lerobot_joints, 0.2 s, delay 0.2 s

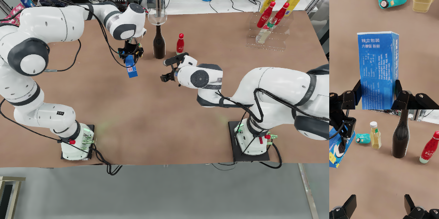R joints 6 -25 60 -149 -24 167 66, 264 -47 265, 57 27 -78, 43 -90 -1, 85. L joints -8 11 -40 -116 16 110 -68, 388 192 221, -8 26 -96, 24 -93 -27, 57. Camera -304 -4 1158, 37 -1 -93, -3 -100 -1
{"right_j1.pos": 6.1, "right_j2.pos": -24.6, "right_j3.pos": 59.5, "right_j4.pos": -149.2, "right_j5.pos": -23.8, "right_j6.pos": 166.7, "right_j7.pos": 66.5, "right_grip.pos": 94, "left_j1.pos": -7.6, "left_j2.pos": 11.2, "left_j3.pos": -39.5, "left_j4.pos": -116.1, "left_j5.pos": 16.1, "left_j6.pos": 109.7, "left_j7.pos": -68.0, "left_grip.pos": 63}

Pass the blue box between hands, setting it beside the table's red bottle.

{"right_j1.pos": -1.6, "right_j2.pos": -21.5, "right_j3.pos": 67.2, "right_j4.pos": -143.9, "right_j5.pos": -28.5, "right_j6.pos": 164.4, "right_j7.pos": 70.9, "right_grip.pos": 93, "left_j1.pos": -16.0, "left_j2.pos": 22.4, "left_j3.pos": -39.1, "left_j4.pos": -102.8, "left_j5.pos": 19.6, "left_j6.pos": 103.3, "left_j7.pos": -81.7, "left_grip.pos": 19}
